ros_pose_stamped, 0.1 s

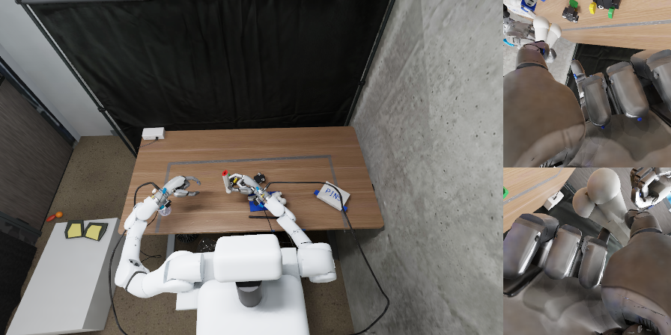R 483 98 197, -6 98 -17, -100 -6 0, 25, tips -61 -146 231, -59 -182 233, -30 -144 134, -9 -147 131, 10 -154 122. L 463 255 207, -2 -79 -61, 99 -9 10, 34, tips -63 146 224, -61 190 225, -30 153 127, -9 155 123, 10 161 115. Camera -190 -2 1392, 54 -2 -84, -5 -100 -1
right_pose: {position: {x: 0.4835, y: 0.0985, z: 0.1966}, orientation: {x: -0.559, y: 0.523, z: 0.469, w: 0.441}}
right_gripper: {position: 0.0254}
right_thumb: {thumb_x: -0.0607, thumb_y: -0.1463, thumb_z: 0.2313}
right_index: {index_x: -0.0590, index_y: -0.1816, index_z: 0.2328}
right_middle: {middle_x: -0.0298, middle_y: -0.1442, middle_z: 0.1340}
right_ring: {ring_x: -0.0092, ring_y: -0.1471, ring_z: 0.1307}
right_little: {little_x: 0.0099, little_y: -0.1536, little_z: 0.1225}
left_pose: {position: {x: 0.4629, y: 0.2554, z: 0.2066}, orientation: {x: 0.677, y: 0.588, z: -0.297, w: 0.328}}
left_gripper: {position: 0.0343}
left_thumb: {thumb_x: -0.0626, thumb_y: 0.1456, thumb_z: 0.2242}
left_index: {index_x: -0.0614, index_y: 0.1903, index_z: 0.2255}
left_middle: {middle_x: -0.0299, middle_y: 0.1533, middle_z: 0.1273}
left_ring: {ring_x: -0.0090, ring_y: 0.1546, ring_z: 0.1234}
left_little: {little_x: 0.0103, little_y: 0.1606, little_z: 0.1152}

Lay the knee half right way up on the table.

right_gripper: {position: 0.0000}
right_thumb: {thumb_x: -0.0608, thumb_y: -0.1459, thumb_z: 0.2315}
right_index: {index_x: -0.0589, index_y: -0.1812, index_z: 0.2327}
left_pose: {position: {x: 0.4673, y: 0.2283, z: 0.2098}, orientation: {x: 0.632, y: 0.576, z: -0.349, w: 0.384}}
left_gripper: {position: 0.0405}
left_thumb: {thumb_x: -0.0631, thumb_y: 0.1446, thumb_z: 0.2244}
left_index: {index_x: -0.0619, index_y: 0.1916, index_z: 0.2257}
